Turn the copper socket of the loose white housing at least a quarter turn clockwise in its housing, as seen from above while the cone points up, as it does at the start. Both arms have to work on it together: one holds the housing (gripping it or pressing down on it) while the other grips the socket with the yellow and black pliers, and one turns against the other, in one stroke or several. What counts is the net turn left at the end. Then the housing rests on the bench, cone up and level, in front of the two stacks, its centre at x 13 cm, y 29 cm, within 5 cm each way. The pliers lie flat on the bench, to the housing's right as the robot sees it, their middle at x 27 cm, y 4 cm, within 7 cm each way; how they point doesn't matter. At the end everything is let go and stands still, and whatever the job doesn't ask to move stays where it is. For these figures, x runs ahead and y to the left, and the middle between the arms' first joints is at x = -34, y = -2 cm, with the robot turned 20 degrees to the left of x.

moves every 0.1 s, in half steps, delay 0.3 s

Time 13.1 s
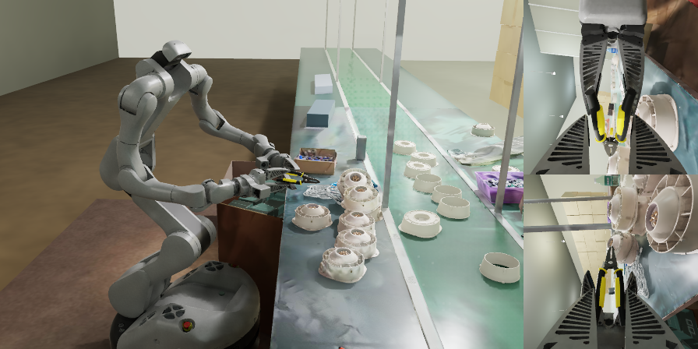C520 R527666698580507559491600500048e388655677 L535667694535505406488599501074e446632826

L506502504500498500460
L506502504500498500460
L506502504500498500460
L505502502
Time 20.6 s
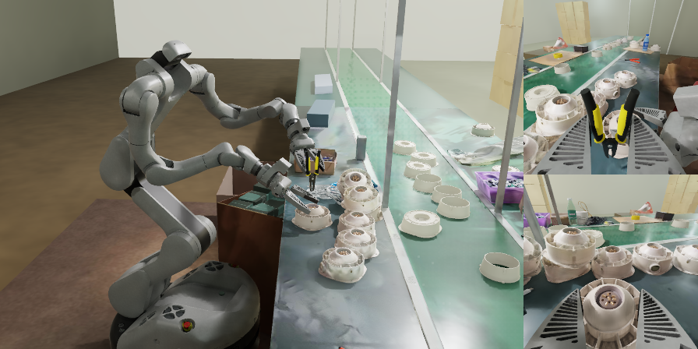C520 R551687674581547465460499408097e398651693 L553659698527546415405499469068e466624824

R503510501
R503510501
R503510501 L500500500500498500506
R503508501 L500500500500498500506
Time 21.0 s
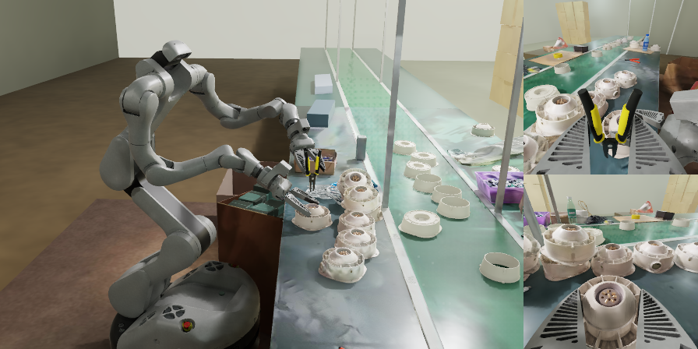C520 R551690673581547465460499408097e398651693 L553659698527546415405499469072e466624824

R503504503
hold
hold
hold
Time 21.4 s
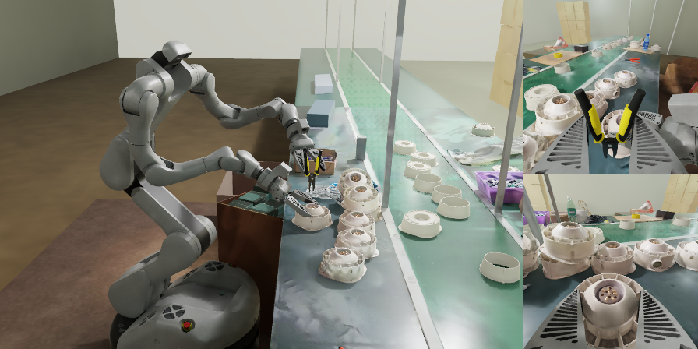C520 R551691673581547465460499408097e398651692 L552660698528546416405499468078e466624824

hold
hold
R500500500500500500473 L500500500500500500506
R500500500500500500473 L500500500500500500506
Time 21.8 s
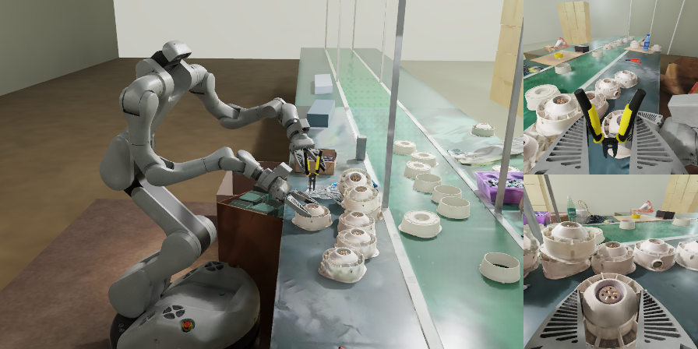C520 R552691674581546465460499408097e398651692 L553659698528546416405499468078e466624824

R500500500500500500477
R500500500500500500477
R500500500500500500477
hold
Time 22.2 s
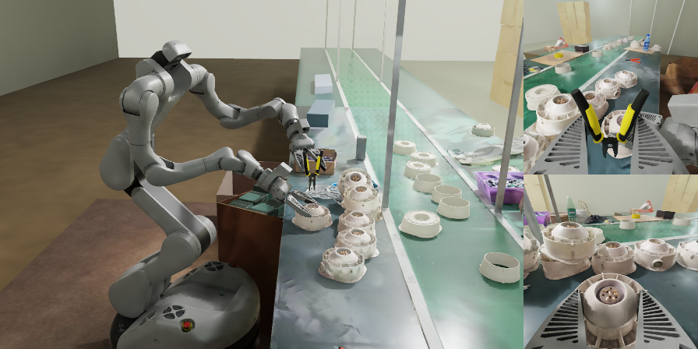C520 R552691674581546465460500408095e398651692 L553659698528546416405499468083e465625824

R500488511500484500490 L500500500497490499506
R502476523500468500490 L500498500497478499506
R501480519498462501490 L490504497496474501508
R501490519498462501490 L490504497496472499506
R502494516497462499490 L491504499496472499500
R502494518497462499490 L494502500496474499500
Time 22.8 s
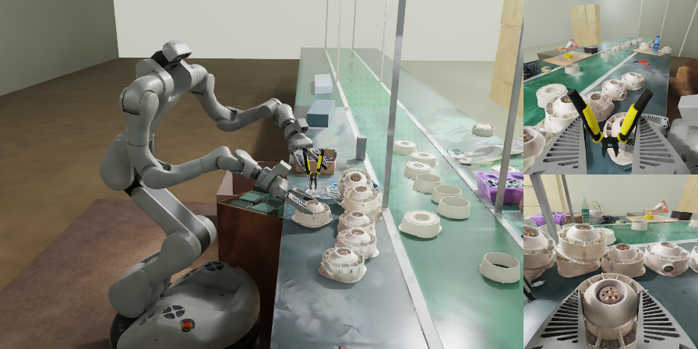C520 R552689678585547478475501403095e396653685 L554659698538544419409500458089e461629823

R502494516497462499490 L496502499495474498500
R504494518497462499490 L495502498495472498500
R504494516496462499490 L492502496496472499500
R506494515497462499490 L493500498496472499500
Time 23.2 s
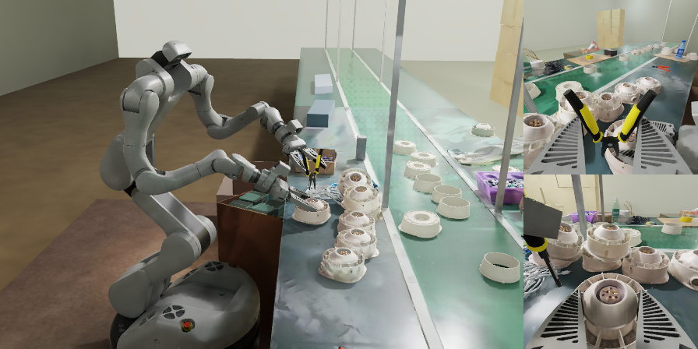C520 R552689683588547503503501400095e395656669 L554659699554541427420500441094e451638818

R507492514499462496490 L495500498495474498500
R507492514497462497490 L496500499497474497500
R506492517497462499490 L497496499497472497500
R507492519499462498490 L499492498496472495500
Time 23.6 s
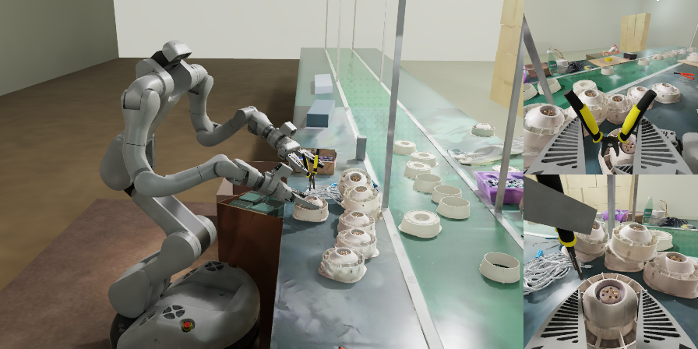C520 R552689689584547527531501405094e399654653 L554659699569539439434499425094e442646810

R509492518499462496490 L499494498494472496500
R509492518499462496490 L500494500494472496500
R511492517497462497490 L500496500496472495500
R512492515497462497490 L500496500496472495500
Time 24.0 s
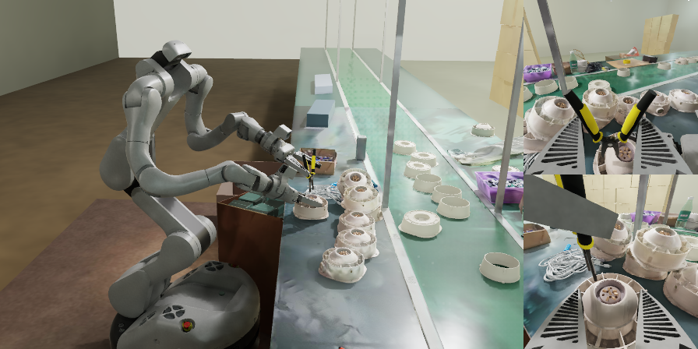C520 R552689694573547550556501417094e407650641 L553659699581536453450500413094e434651800

R513490517499464496490 L500496500497472497500
R513488519499466496490 L500496500497474497500
R511488513499478496490 L501494497497484497500
R510488511499480496490 L503494497499486496500
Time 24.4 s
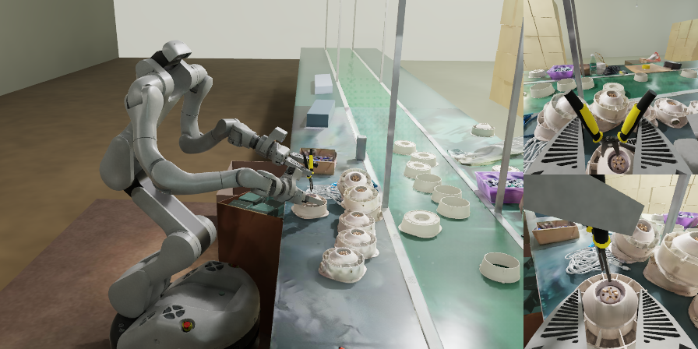C520 R551690698556547568577501436094e419644635 L553659700590533470469500405094e429654789

R502498516499478498490 L502494499499484496500
R507494514499480498490 L501494496499486496500
R506494515499482498490 L503492497499488496500
R504498511499490496490 L503496497499486496500
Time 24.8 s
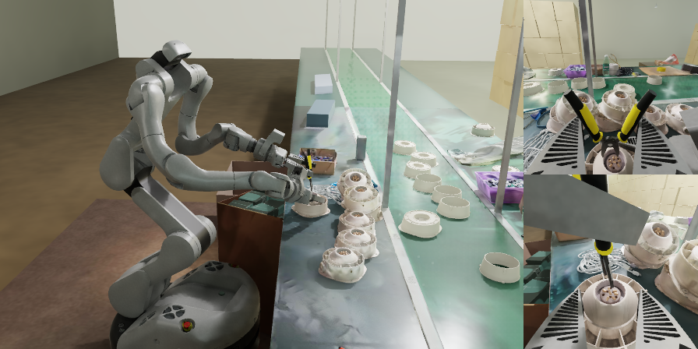C520 R552689701544547577587501450094e431640635 L553659700593532482482500402094e426655780

R505500507 L501502497498480494500
R499506504 L501506496498478494500e479494442
R498506505 L501502496499486496500e479494454
R498504505 L497500492
